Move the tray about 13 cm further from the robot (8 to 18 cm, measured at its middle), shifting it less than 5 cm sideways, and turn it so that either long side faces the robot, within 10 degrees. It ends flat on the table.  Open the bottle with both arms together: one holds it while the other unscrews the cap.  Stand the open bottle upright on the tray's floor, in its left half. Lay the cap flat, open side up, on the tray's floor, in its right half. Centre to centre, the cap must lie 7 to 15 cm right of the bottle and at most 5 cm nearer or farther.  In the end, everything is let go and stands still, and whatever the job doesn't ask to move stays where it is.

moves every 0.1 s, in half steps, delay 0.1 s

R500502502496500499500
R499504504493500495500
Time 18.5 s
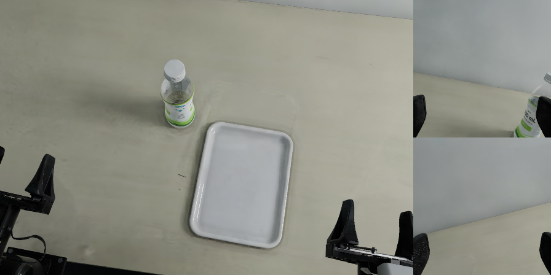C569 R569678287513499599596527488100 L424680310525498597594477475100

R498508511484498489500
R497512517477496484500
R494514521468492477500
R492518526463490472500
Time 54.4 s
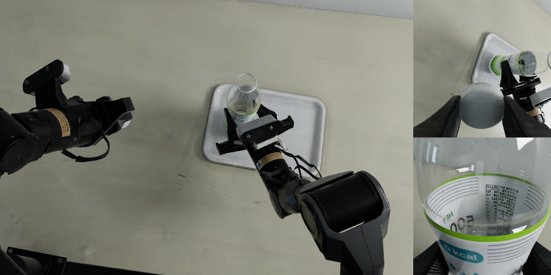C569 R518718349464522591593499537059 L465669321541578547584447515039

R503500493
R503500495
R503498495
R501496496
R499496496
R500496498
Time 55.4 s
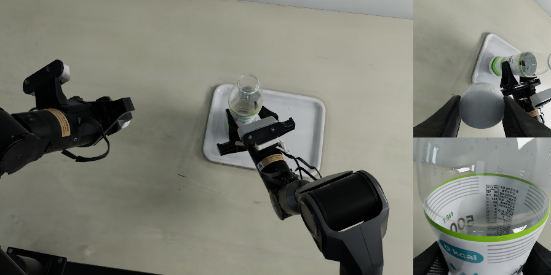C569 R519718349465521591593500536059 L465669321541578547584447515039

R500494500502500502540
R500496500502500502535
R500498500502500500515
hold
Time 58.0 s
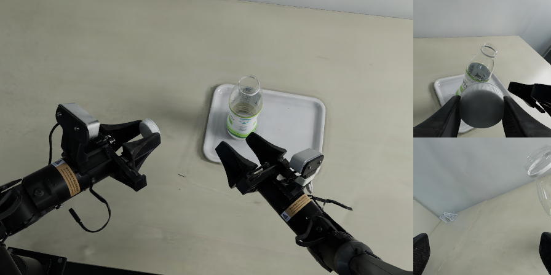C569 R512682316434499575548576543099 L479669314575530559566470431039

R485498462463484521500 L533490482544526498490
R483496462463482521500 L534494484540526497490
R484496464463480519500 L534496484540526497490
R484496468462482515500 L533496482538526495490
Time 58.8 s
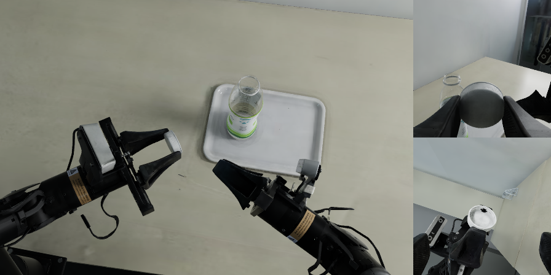C569 R505667300418487556505595530099 L488667309589505544544502410039

R499514506481500493500 L522502486520518497490
R500516510484502491500 L518500489518516497490
R503522516487506486500 L515502491510510498490
R503524518489506486500 L515502491510510498490
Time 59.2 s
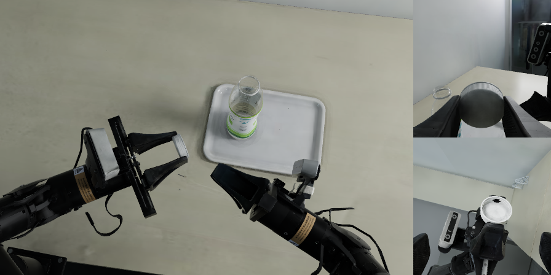C569 R504664298416485552498597525099 L491666308593499537537510408039

R503524518489506486500 L515504491512512498490
R503522518487506486500 L518502489513514496490
R503522520489508486500 L514502489511512496490
R506526523491510483500 L512502490510510496490
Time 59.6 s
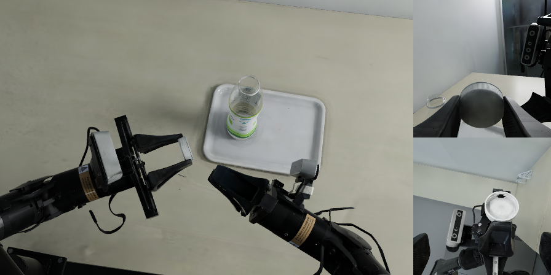C569 R503663296415484550495597522100 L493666306595495532532515407039

R506530525493510481500 L511504492508510497490
R507532527493512481500 L509504494504508499490
R509532527493512481500 L505504495
R509532529493512481500 L504504497
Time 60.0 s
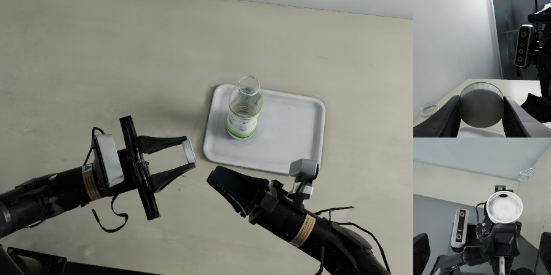C569 R503663296415484549494597522100 L494666305596493528529518406039

R509534529493512481500 L504502499
R509538527491514481500
R508538525489512484500 L504502499
R507534519492510487500
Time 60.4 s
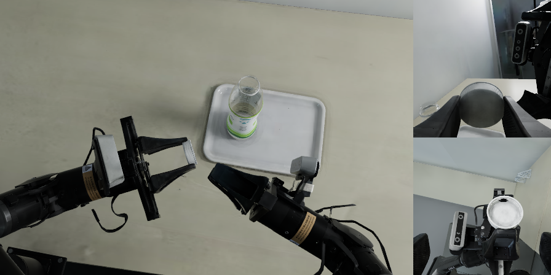C569 R504664298415487551499598522100 L494667305596493528528519406039

R505526515492508491500
R504518511495506493500
R503514508495504495500
R501506504
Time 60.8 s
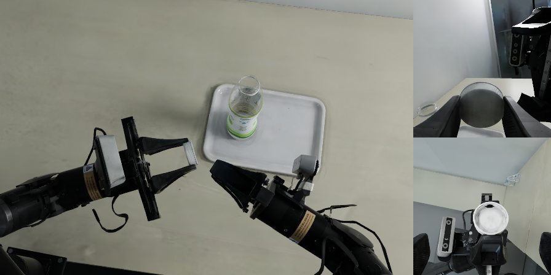C569 R504667300416492554504598519100 L495667305596494527528519406038

hold
hold
hold
hold
R495498505500500502463
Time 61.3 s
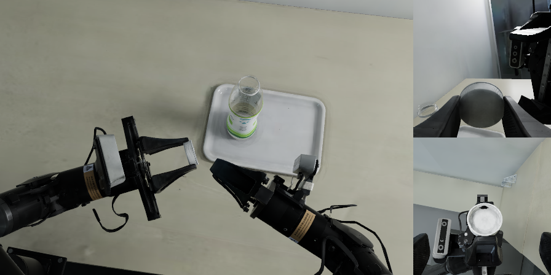C569 R504667300416493555504598519100 L495667305596493527528518406038

R492498510500500502463
R479498522502500500477
R472500527
R476500524
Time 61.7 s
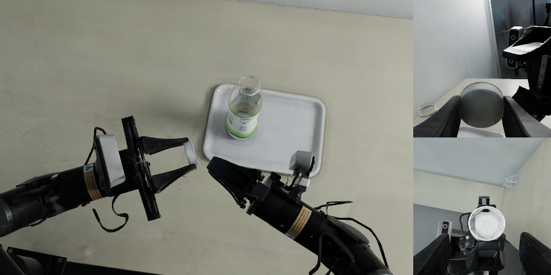C569 R502666302416492554503598519063 L495667305596493527528518406038

R477502522
R479504520
R481504518
R484504515
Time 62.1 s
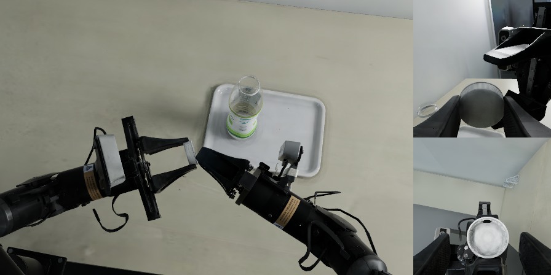C569 R498666305416492554503598519063 L495667305596493527528518406039

R486504513
R490504510
R490504510
R488504510
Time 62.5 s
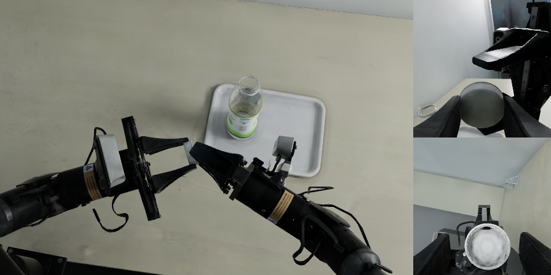C569 R496666307416492554503598519063 L495667305596493527528518406039

R487504508
R493504505
R497504505
R499506504
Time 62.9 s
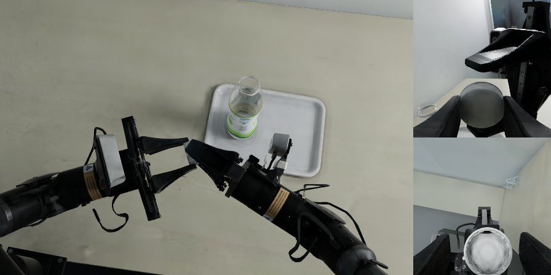C569 R495666307416492554503598519063 L495667305596493527528518406039

R498506502
R498506502
hold
hold
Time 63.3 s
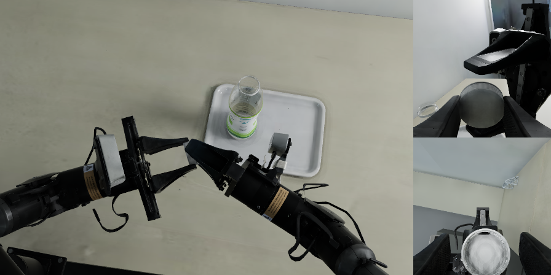C569 R495666308416493555504598519063 L495667305596493527528518406039

hold
hold
hold
R500500500500500500460
R500500500500500500460
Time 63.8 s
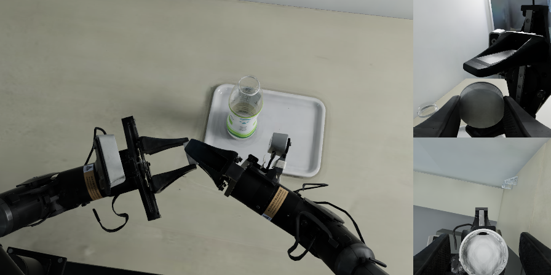C569 R495667308416493555504598519048 L495667305596493527528518406039

R500498500500500502460
R500500500500500500462
R500500500500500500462
R500500500500500500462
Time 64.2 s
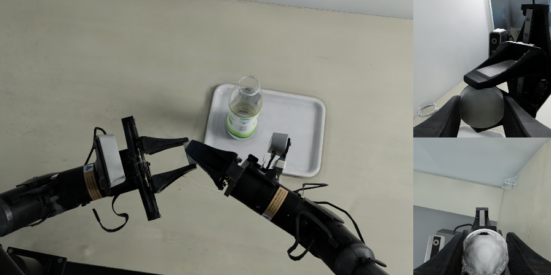C569 R495666308417493555504598519039 L495667305596493527528518406039

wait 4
L500500500500500500527
L500500500500500500527
L500500500500500500522
L500500500500500500505
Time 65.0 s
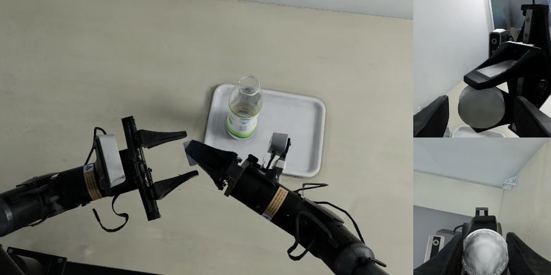C569 R495667308417493555504598519039 L495667305596493527528518406063

hold
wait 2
R511500502 L491500497
R519502507500502498490 L483498495
R535512512503506491490 L468490489
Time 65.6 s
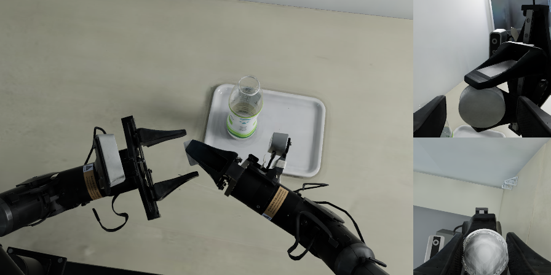C569 R496667309417493555505598519039 L494667306596493527528518406064

R545522514506508487490 L455482484
R554538519510512476490 L450474480
R556552521515516467490 L448472481
R556562521516518461490 L459480485
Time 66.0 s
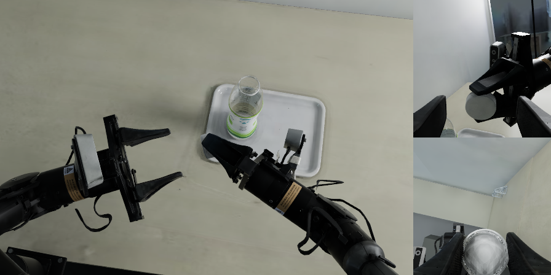C569 R504671313421499561516596523039 L487660303596490526528519406064

R559570522515518457490 L470490491
R541554515507512468490 L485500496
R541558515506512466490 L492504499
R546564518506512462490 L494504503
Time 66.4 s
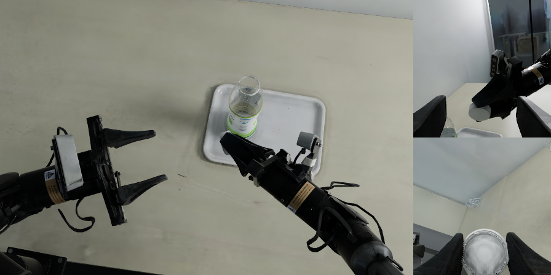C569 R511678317427508568536589528039 L483658302596492526527518405064

R539556514505510469490 L495504505
R541558513502508467490 L497504505
R547564516504508463490 L497504505
R539554512503506469490 L496504503
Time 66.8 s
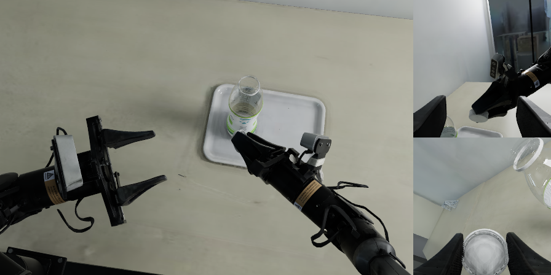C569 R518686320433517572553580530039 L483659302596492526527518406064

R543560513502506465490
R549566514501506461490
R541556511500504467490
R541558513500504465490
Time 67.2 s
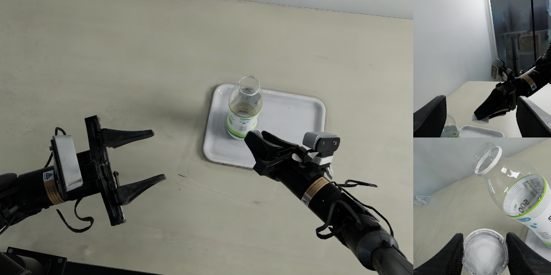C569 R525695324440527575568568529039 L483659302596493527528518406064

R545562516501502461490
R539550516500502467490
R542552521500502465490
R545556527501500461490
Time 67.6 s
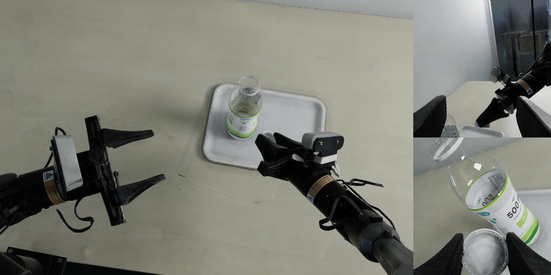C569 R530703326447537576579554529039 L483659302596493527528518406064

R538546522501500469490
R541550525500498467490
R544554531500498464490
R535544526501498469490
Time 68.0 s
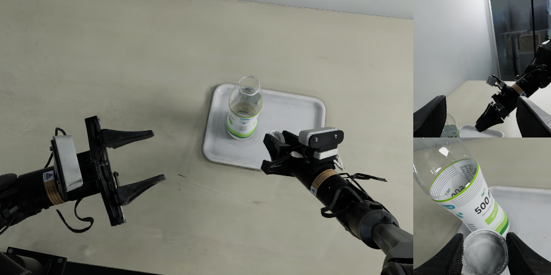C569 R536712331453546575587537531039 L483659302596493527528518406064

R537548528500498467490
R538556534500496464490
R533544529499498470490
R531546529499496470490
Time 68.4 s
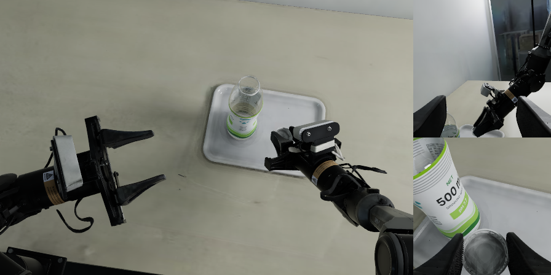C569 R541720336460554574592520535039 L483659302596493527528518406064

R529548529497496472490
R527544526498496474490
R524540520498496478490
R519536515499498484490
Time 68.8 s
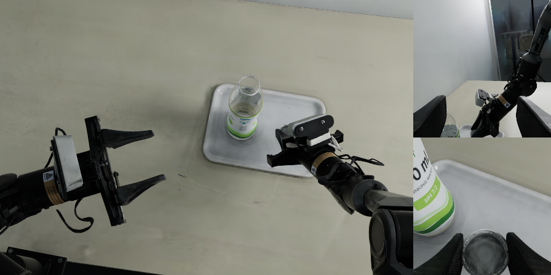C569 R544727340466560572592507538039 L483659302596493527528518406064

R515532514498498488490
R512526510498498490490
R509520507
R507520503
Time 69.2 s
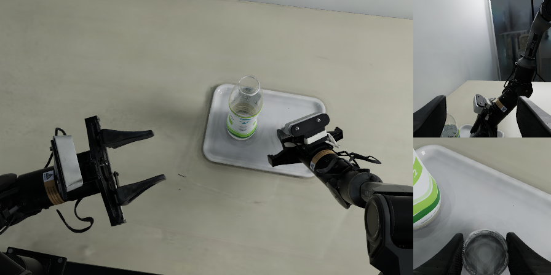C569 R546732342468562571592502540039 L483659302596493527528518406064

R506518501
R505514503
R503510504
R503508504
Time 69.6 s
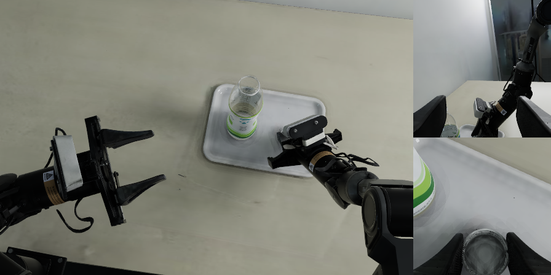C569 R546736341468564570592501540039 L483659302596493527528518406064

R503502504
R503498504
R503496504
R503496504
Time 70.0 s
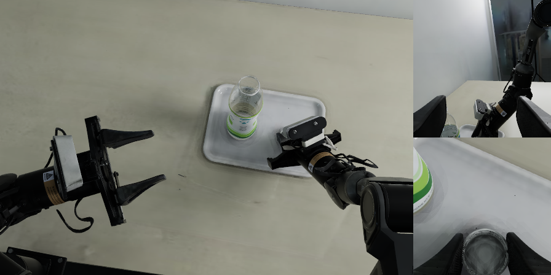C569 R546737341468564570592501540039 L483659302596493527528518406064

R503496504
R502496502
R502498502
hold
hold
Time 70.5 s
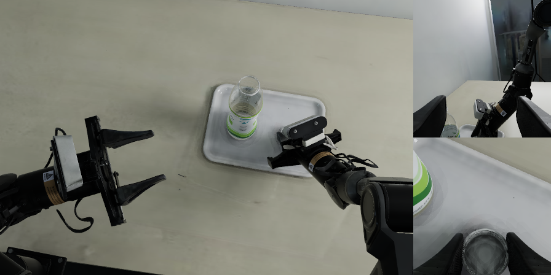C569 R546736342468563571592501540039 L483659302596493527528518406064

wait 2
R500500500500500500527
R500500500500500500527
R502500500500500500522
hold
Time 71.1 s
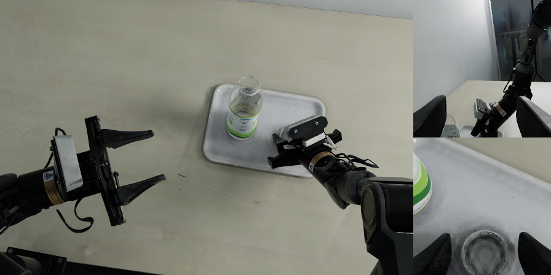C569 R546736342468563571592501540064 L483659302596493527528518406064

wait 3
R499490496502500500500
R503480491504500501500
R505454481511500504500
R509432472516500507500
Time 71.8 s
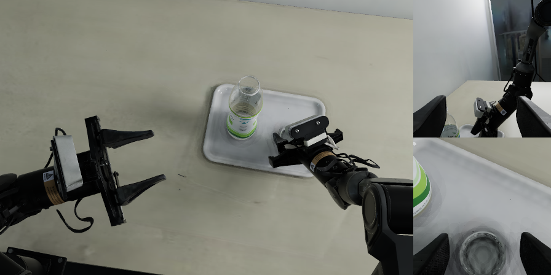C569 R547733342469561573592501539064 L483659302596493527528518406064

R510420466520498509500
R508418464520498509500
R505436469515498505500
R499454474511498504500
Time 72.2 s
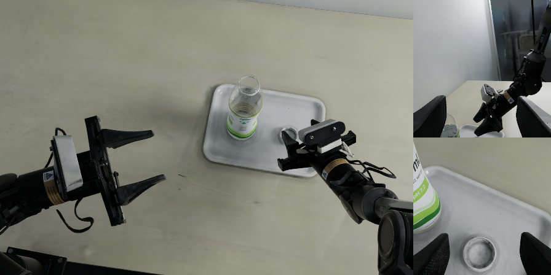C569 R550720337467550580593501538064 L483659302596493527528518406064

R499476482504496501500
R496490487
R496498490
R496500490
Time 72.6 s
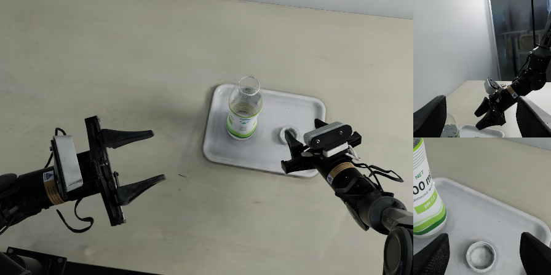C569 R550717336466548581592501539064 L483659302596493527528518406064

R497502492
R497502492
R497502492
R499502494
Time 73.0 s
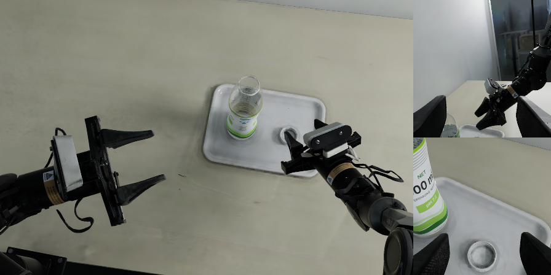C569 R550717336465548580592501539064 L483659302596493527528518406064

hold
hold
hold
hold
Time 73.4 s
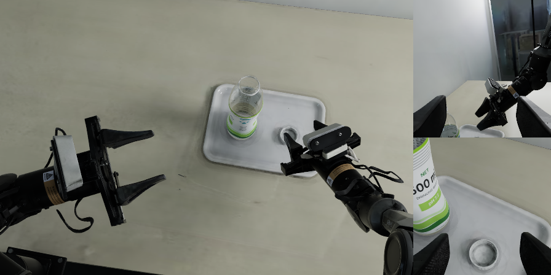C569 R549717335465548580592501540064 L483659302596493527528518406064

hold
hold
hold
hold
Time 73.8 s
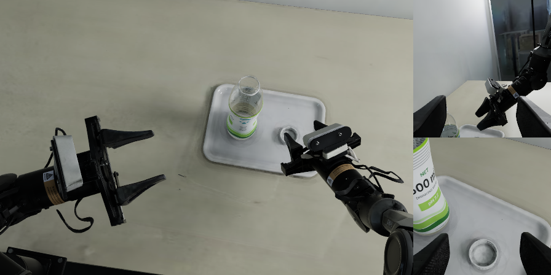C569 R549717335465548580592501540064 L483659302596493527528518406064

hold
hold
hold
hold
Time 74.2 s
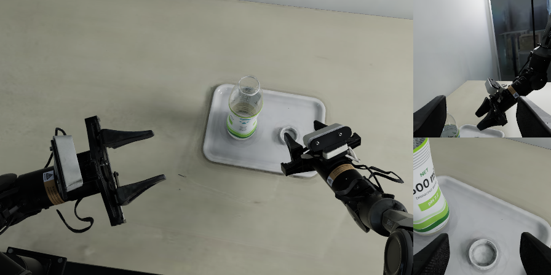C569 R550717335465548580592501540064 L483659302596493527528518406064

hold
hold
hold
hold
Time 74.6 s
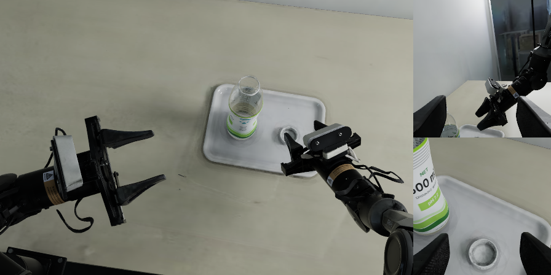C569 R550717335465548580592501539064 L483659302596493527528518406064

done
